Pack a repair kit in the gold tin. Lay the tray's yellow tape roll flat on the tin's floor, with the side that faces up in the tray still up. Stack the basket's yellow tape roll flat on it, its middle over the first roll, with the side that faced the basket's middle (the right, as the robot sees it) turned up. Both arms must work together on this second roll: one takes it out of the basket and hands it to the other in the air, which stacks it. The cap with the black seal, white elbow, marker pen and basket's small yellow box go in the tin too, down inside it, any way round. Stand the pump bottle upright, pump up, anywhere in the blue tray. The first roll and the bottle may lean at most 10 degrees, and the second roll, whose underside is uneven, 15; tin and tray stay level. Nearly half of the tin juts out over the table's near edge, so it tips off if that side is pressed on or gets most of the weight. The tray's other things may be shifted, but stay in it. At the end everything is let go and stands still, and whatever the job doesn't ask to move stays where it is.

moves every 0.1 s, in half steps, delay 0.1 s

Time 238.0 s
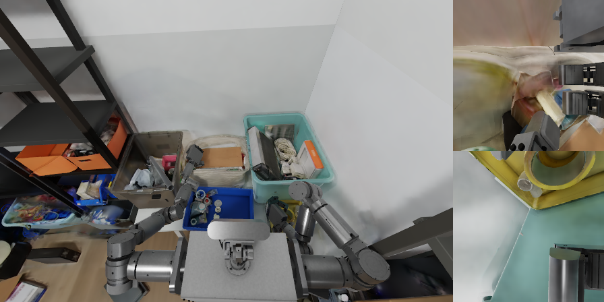C548 R577760359579554531528513405120e582674345 L428763469446581522494470595018e427718342

L502504499
L501504497
L501504497
L501506497
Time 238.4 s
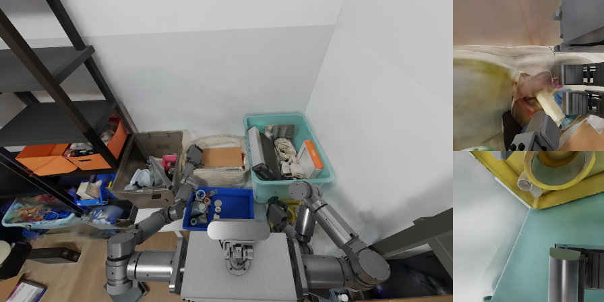C548 R577760359579554531528513405120e582674345 L428763469446581522494470595018e427718342

L502504499
hold
L502504499
L501504497
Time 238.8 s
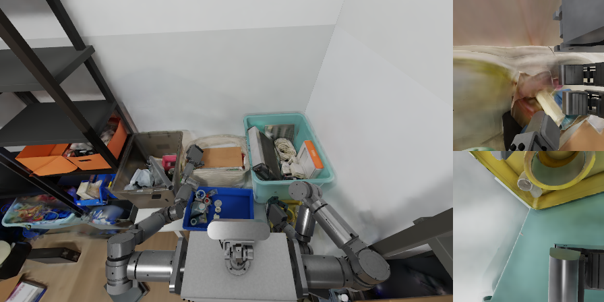C548 R577760359579554531528513405120e582674345 L428763469445581522494470595018e427718342

L501504497
L501504497
L502504499
L502504499
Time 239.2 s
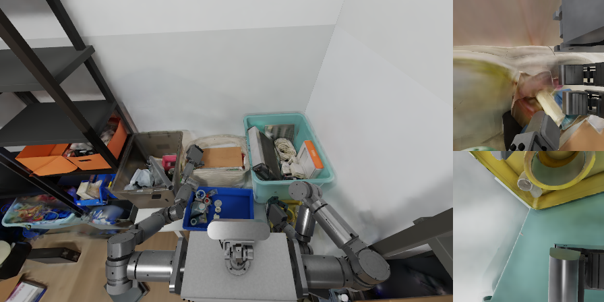C548 R577760359579554531528513405120e582674345 L428763469446581522494470595018e427718342

L502504499
L501504497
L501504497
L501504497
